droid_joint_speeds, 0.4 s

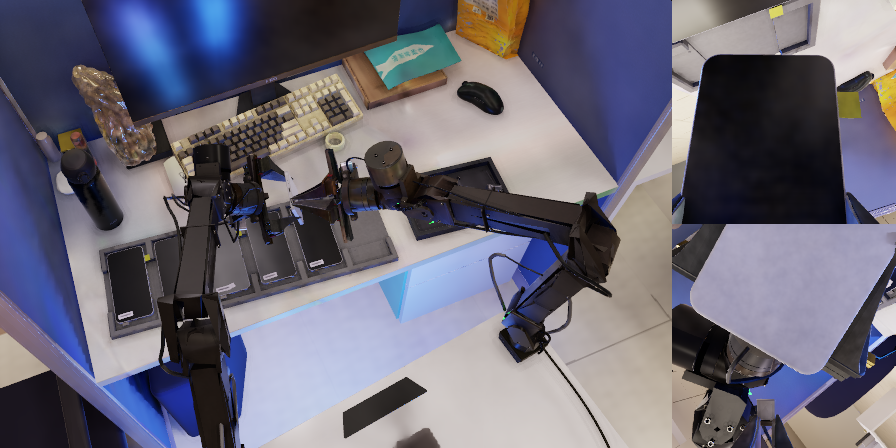R joints 32 80 60 2 -20 118, 345 -6 271, 55 78 -30, -61 13 -78, 7. L joints -22 122 112 -49 46 -100, 410 -20 179, -2 -82 -58, 90 -27 35, 76. Camera -226 225 1209, 45 -24 -86, -48 -88 -1

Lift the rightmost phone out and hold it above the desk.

[0.00, 0.00, 0.00, 0.01, 0.00, 0.00, 1.00, 0.00, 0.01, 0.02, -0.02, 0.00, 0.00, 0.30]
